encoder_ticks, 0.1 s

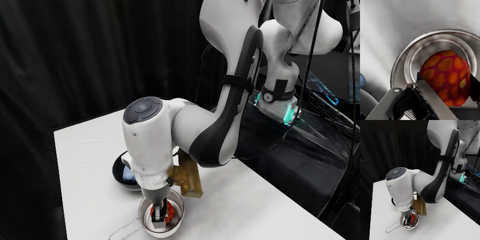R joints 11 41 -3 -104 1 146 38, 633 100 39, 0 -1 -100, 48 88 0, 54. Camera 723 355 533, -44 -70 -56, -83 55 -3
2176,2518,2019,867,2059,3706,2480,54

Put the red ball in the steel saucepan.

2171,2516,2023,865,2064,3706,2478,20
